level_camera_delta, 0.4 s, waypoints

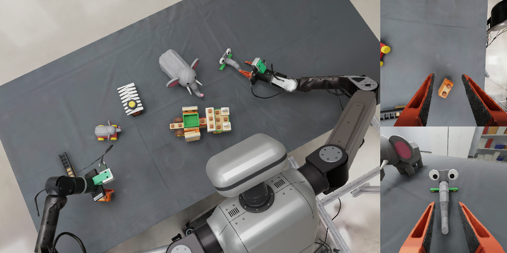R 244 1231 530, -78 35 52, 56 1 83, 42. L -321 1142 10, 41 91 3, 45 -18 -87, 50. Camera 1281, 0 98 21, 100 0 0

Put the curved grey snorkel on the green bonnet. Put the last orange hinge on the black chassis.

R499499500500499500501 L481513482504508503501
